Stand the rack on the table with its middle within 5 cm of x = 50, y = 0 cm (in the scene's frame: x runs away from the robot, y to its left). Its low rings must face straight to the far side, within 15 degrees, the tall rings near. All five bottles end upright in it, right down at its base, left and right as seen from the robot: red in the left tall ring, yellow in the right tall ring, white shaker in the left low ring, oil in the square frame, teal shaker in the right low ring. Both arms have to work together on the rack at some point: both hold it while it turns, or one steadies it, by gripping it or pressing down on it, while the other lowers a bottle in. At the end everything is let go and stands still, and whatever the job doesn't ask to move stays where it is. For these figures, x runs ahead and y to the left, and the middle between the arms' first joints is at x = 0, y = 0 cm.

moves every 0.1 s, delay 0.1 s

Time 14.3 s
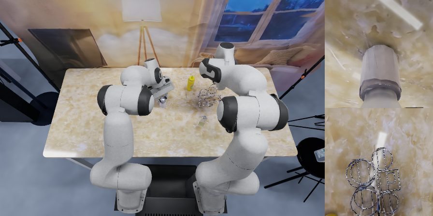C563 R581745418501600492517492402000e573640315 L501777406527584453586501551037e464658339

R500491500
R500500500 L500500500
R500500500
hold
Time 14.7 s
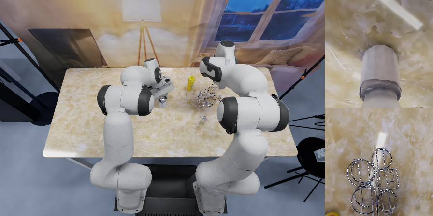C563 R581742418501600492517492402000e573639314 L501777406527584453586501551037e464658339

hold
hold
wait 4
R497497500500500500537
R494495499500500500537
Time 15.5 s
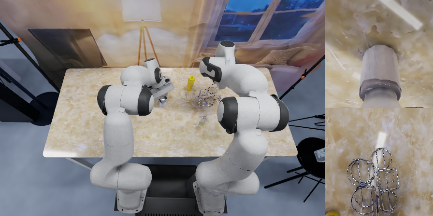C563 R581742418501600492517491402004e572639314 L501777406527584453586501551037e464658339

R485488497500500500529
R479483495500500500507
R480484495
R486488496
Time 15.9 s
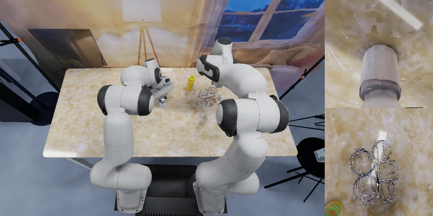C563 R575737417501600492517492402038e571638312 L501777406527584453586501551037e464658339

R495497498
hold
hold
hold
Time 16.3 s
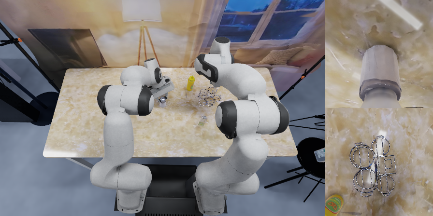C563 R572735417501600491517491402037e570637311 L501777406527584453586501551037e464658339

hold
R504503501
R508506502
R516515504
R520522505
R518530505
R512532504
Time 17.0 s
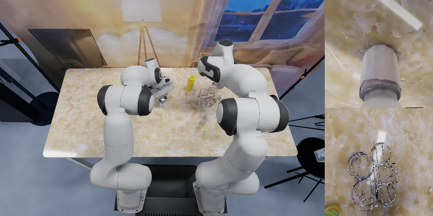C563 R578740417501600491517491402037e572638313 L501777406527584453586501551037e464658339

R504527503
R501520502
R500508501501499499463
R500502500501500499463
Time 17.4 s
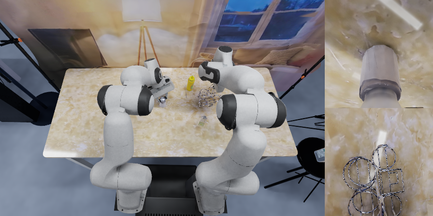C563 R581752418501600492517492402029e573642319 L501777406527584453586501551037e464658339

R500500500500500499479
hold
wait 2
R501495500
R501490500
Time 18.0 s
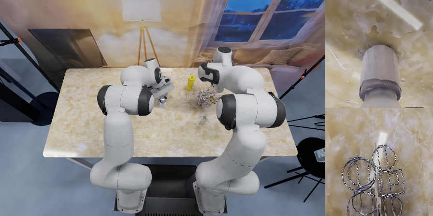C563 R581752418502600492517492402003e573642319 L501777406527584453586501551037e464658339

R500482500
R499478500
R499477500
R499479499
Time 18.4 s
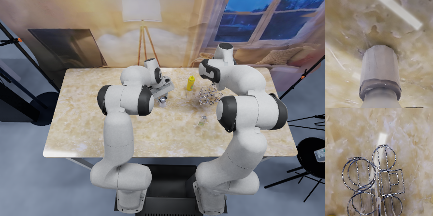C563 R581745419502600492517492402003e572640316 L501777406527584453586501551037e464658339

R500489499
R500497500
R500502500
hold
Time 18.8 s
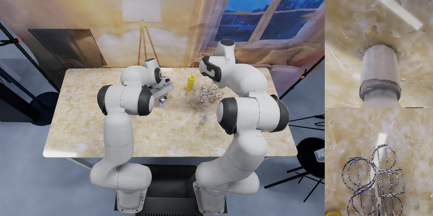C563 R581741418502600492517491402003e572639314 L501777406527584453586501551037e464658339

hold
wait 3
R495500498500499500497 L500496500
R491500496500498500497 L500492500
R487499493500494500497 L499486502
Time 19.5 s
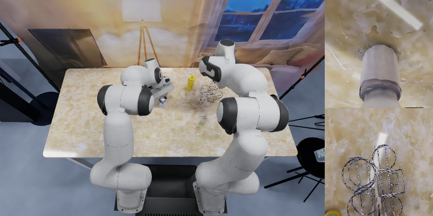C563 R581741418502600492518492402003e572639314 L501777406527584453586501551037e464658339

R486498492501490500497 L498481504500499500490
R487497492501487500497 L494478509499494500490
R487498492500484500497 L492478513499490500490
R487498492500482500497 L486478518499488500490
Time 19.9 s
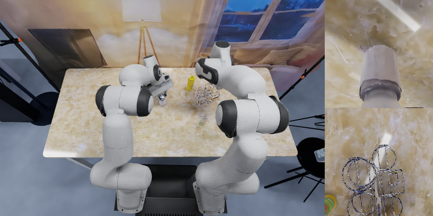C563 R574740416502600493534492406003e570637311 L500770409530584455583500555037e463655337

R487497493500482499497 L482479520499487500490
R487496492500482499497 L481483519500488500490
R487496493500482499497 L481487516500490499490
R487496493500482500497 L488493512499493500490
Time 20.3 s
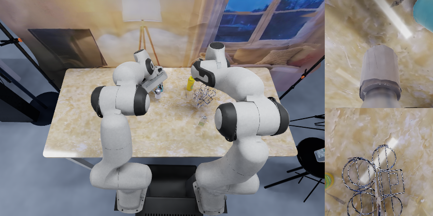C563 R568739413505600493559492419003e569635308 L492764417537584461572500570037e459654337

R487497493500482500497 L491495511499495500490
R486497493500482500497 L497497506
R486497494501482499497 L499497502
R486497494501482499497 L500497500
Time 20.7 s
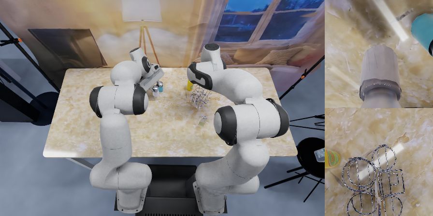C563 R562738411506600495578492438003e567634306 L489763420540584463568500574037e458655337

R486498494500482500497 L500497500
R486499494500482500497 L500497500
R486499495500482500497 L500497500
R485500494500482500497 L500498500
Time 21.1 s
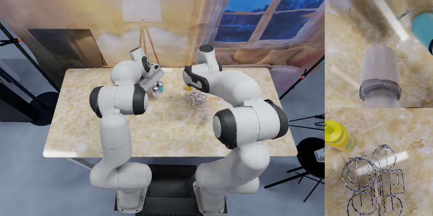C563 R556737409507600497592492462003e566633303 L489763420540584463568500574037e458655337

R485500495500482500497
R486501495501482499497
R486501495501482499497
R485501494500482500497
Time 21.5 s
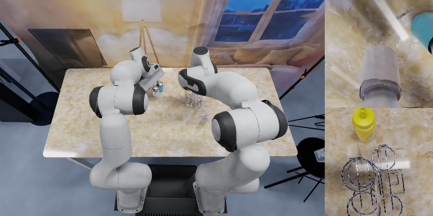C563 R550737407508600499599492489003e564633302 L489762420540584463568501574037e458655337

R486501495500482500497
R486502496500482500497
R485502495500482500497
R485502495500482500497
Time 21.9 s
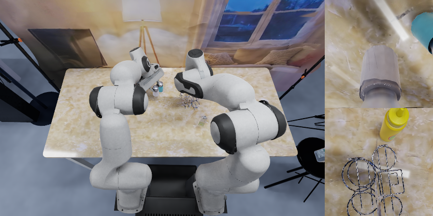C563 R543738405508600501598492517003e563632301 L489762420540584463568501574037e458655337

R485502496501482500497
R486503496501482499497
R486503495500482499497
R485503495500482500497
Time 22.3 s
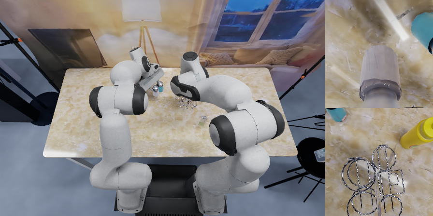C563 R537739404507600504590492543003e562632301 L489762420540584463568501574037e458655337

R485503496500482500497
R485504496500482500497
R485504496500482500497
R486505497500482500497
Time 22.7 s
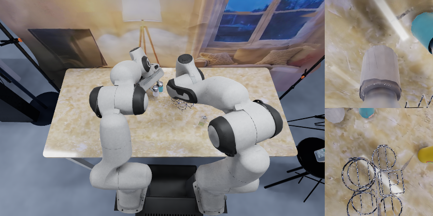C563 R530740402506600505575492566003e561632301 L489762420540584463568501574037e458655337

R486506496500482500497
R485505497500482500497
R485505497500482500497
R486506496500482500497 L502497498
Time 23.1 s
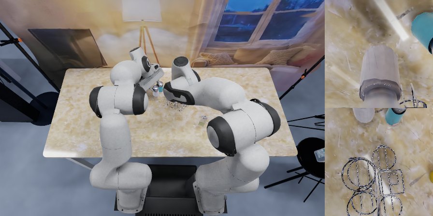C563 R524742401504600507554492584003e560633301 L489762420540584463568501574037e458655337

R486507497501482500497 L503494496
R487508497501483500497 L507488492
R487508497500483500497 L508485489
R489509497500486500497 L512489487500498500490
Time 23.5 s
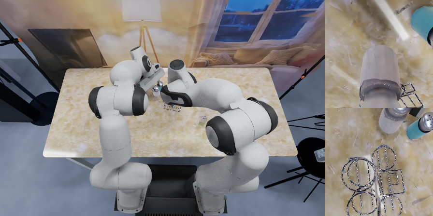C563 R519744400503600508532492594003e560633302 L490760419540584463568501574037e458653336

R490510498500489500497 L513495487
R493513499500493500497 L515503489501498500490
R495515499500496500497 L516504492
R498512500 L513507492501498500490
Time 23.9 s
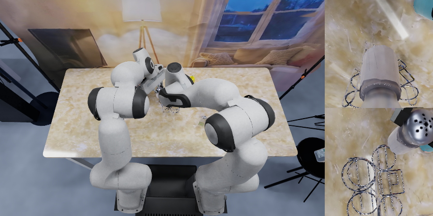C563 R515749398501600508516492598003e559635306 L496757413540584463566501575037e460649332

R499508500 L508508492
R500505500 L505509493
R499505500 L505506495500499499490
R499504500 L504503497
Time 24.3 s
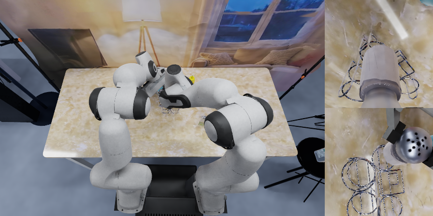C563 R514752398501600508514492599003e559635308 L500760410541584464565501576037e461649331

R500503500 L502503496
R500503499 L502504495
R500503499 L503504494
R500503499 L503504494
